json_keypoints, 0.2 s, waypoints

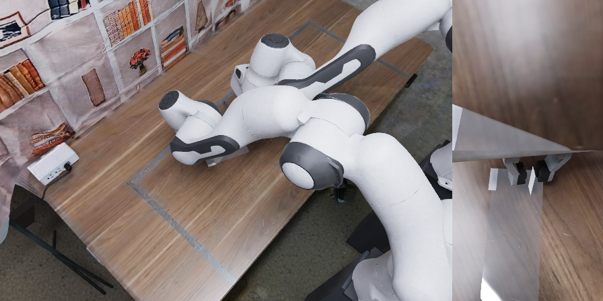R 595 132 154, 10 24 -97, 92 -38 0, 0. L 650 254 27, -27 -22 -94, 96 -17 -23, 16. Camera 202 671 1063, 33 -38 -86, -75 -66 0
{"right": {"points": [583.7, 102.6, 270.4, 585.9, 135.4, 154.5, 604.4, 127.7, 154.4]}, "left": {"points": [681.6, 280.3, 139.9, 667.2, 251.4, 22.8, 632.3, 257.5, 31.3]}}

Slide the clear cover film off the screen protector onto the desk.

{"right": {"points": [583.7, 102.8, 270.4, 585.9, 135.4, 154.5, 604.4, 127.7, 154.4]}, "left": {"points": [682.8, 279.7, 137.4, 663.6, 251.6, 21.9, 644.3, 255.3, 25.9]}}
